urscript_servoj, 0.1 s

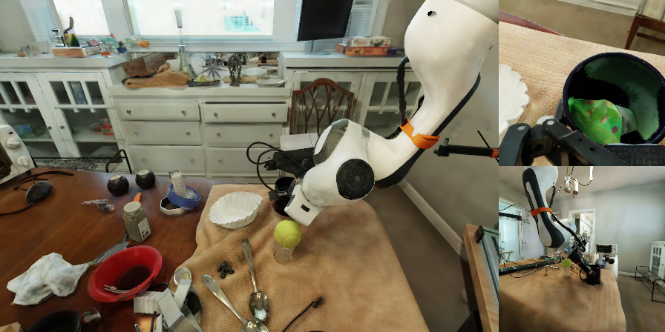R joints 6 24 -1 -129 -105 143 -36, 598 -36 62, 55 -53 -65, -69 -73 1, 87. Camera 382 530 511, 46 -73 -51, -85 -53 -1
servoj([0.1074, 0.4156, -0.0239, -2.2538, -1.8343, 2.5019, -0.6248])
rq_move(2)

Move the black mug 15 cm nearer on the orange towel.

servoj([0.1082, 0.4159, -0.0213, -2.2544, -1.8291, 2.4991, -0.6346])
rq_move(0)
